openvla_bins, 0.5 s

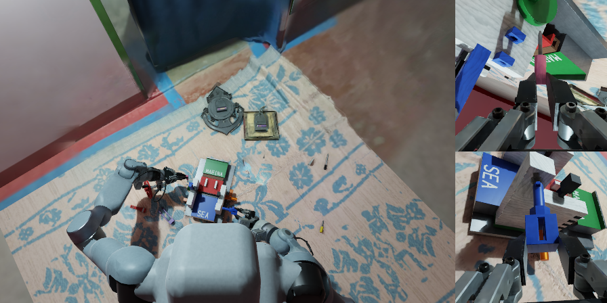R 37 282 1384, -60 -26 75, 20 -96 -17, 28. L -210 128 1474, 79 12 60, -38 -66 64, 10. Camera 1555, 0 -35 -94

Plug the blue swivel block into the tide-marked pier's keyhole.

128 128 128 128 128 128 0 132 139 136 132 131 144 0
